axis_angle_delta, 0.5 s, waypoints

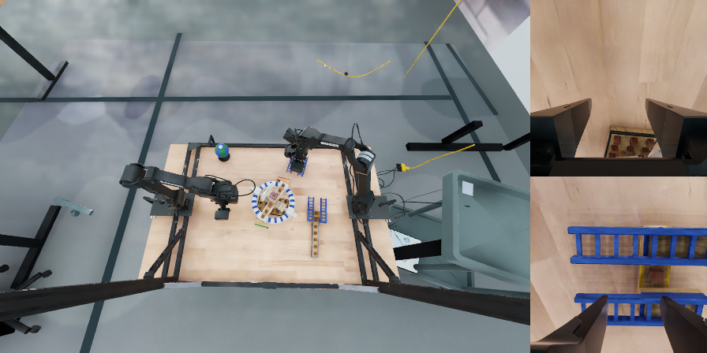R 235 -152 79, 0 0 -100, 95 -31 0, 36. L -4 204 75, 0 -26 -97, 100 -2 1, 55. Camera -290 22 1046, 41 1 -91, 2 -100 0

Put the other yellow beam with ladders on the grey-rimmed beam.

right position: 2.7 -0.6 -0.6; rotation: -0.01 -0.04 -1.00 0.4; gripper: 3.7
left position: 0.0 0.0 0.0; rotation: -0.71 0.45 0.54 0.1; gripper: 5.5
